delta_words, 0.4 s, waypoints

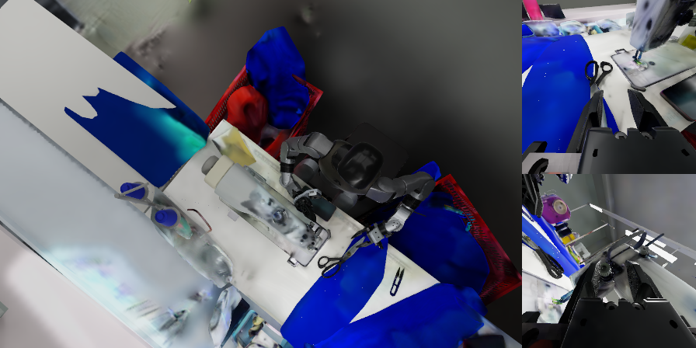R 207 1313 50, 37 -49 -79, -55 -80 23, 34. L 390 1367 -40, -80 42 -43, -47 0 88, 34. Camera 1451, 0 98 17, 100 0 0

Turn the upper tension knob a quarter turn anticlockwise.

R left 17 up 63 near 7 tipnear 6 cw 4 tipleft 3 L right 0 tipaway 0 open 1
